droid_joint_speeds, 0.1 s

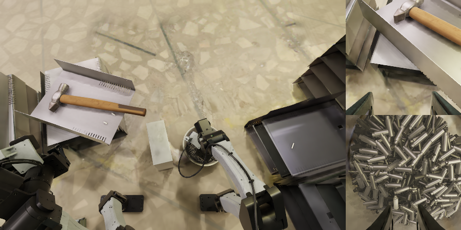R joints 19 82 52 -58 3 -34, 224 -162 69, 4 -3 -100, 80 -59 6, 25. L joints 51 54 93 -78 17 14, 164 354 386, 69 39 -61, 49 -87 0, 55. Camera 67 -17 881, 40 1 -92, -1 -100 -1

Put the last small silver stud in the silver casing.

[0.00, 0.00, -0.01, 0.01, 0.01, 0.00, 0.75, 0.00, 0.00, 0.00, 0.00, 0.00, 0.00, 0.43]
